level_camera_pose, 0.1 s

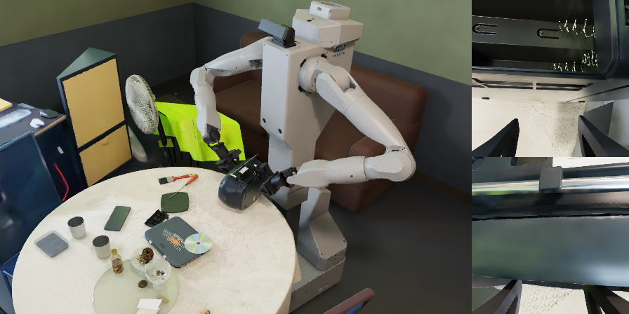R -1 1212 1653, 56 80 -20, -57 19 -80, 53. L 133 1234 1552, -54 68 49, 59 -10 80, 51. Camera 1364, 0 56 83, 100 0 0
R500803663556580480443519420053 L533808638446568549559490580051

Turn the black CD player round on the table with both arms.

R500803664549585481437520425052 L531810640444563554564490577052
